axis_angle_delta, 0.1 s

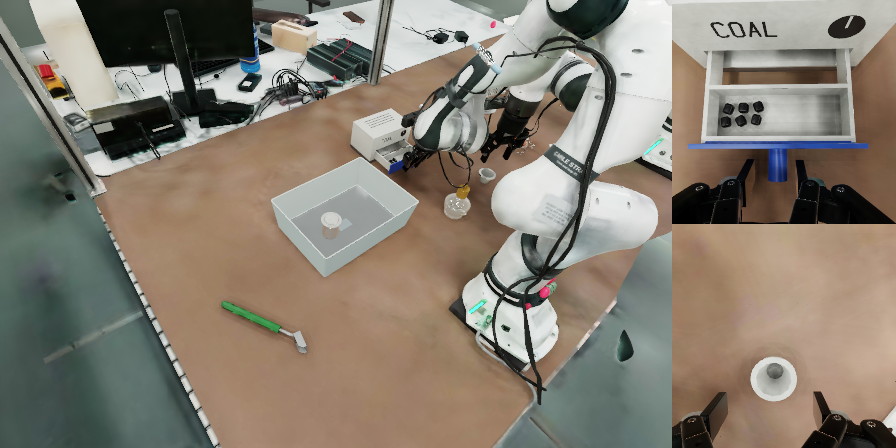R 298 136 91, 1 -1 -100, -39 -92 0, 77. L 467 328 37, 32 -2 -95, -7 -100 0, 41. Camera -57 1133 788, 48 -45 -76, -62 -78 7

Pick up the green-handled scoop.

right position: 0.0 0.0 0.0; gripper: 7.8
left position: -1.5 -0.2 1.9; rotation: -0.13 -0.79 -0.60 0.5; gripper: 4.1
